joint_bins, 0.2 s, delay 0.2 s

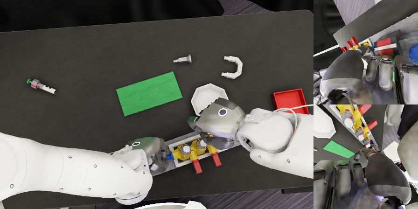R joints 137 -38 -75 122 -75 -22 -6, 351 -117 171, -8 19 -98, -90 -43 -1, 0, tips -42 -95 190, -41 -99 190, -28 -76 99, -8 -78 92, 10 -84 81. L joints 103 -14 -49 113 -25 -35 -33, 302 -28 75, -30 -43 -85, 88 22 -42, 0, tips -36 96 191, -36 101 191, -19 77 101, 2 79 94, 19 86 84. Camera 241 7 956, 25 -2 -97, -10 -100 0

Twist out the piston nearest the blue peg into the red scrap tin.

118 129 129 137 132 113 110 0 128 128 128 128 128 128 128 128 128 128 128 128 128 128 128 128 128 128 128 128 128 128 0 128 128 128 128 128 128 128 128 128 128 128 128 128 128 128
